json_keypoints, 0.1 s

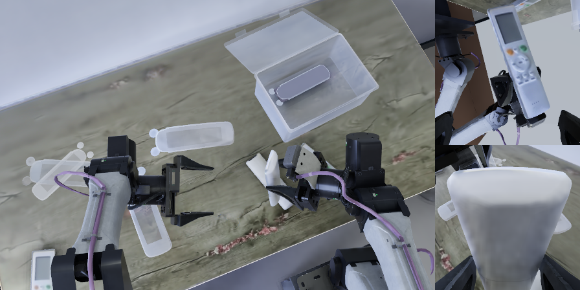R 234 -157 178, 55 70 -46, 76 -64 -6, 51. L 258 -14 179, -32 -91 -26, 91 -37 20, 83. Camera 72 38 1047, 29 -12 -95, -37 -93 0
{"right": {"points": [168.4, -240.2, 233.6, 207.2, -133.8, 180.4, 261.2, -179.3, 176.0]}, "left": {"points": [295.9, 95.1, 209.9, 304.8, -33.5, 189.3, 211.4, 4.6, 168.6]}}

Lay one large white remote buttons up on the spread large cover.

{"right": {"points": [170.9, -218.0, 246.3, 205.2, -105.1, 206.0, 262.2, -141.5, 209.6]}, "left": {"points": [294.8, 95.2, 210.0, 303.8, -33.6, 190.4, 210.1, 4.1, 170.4]}}
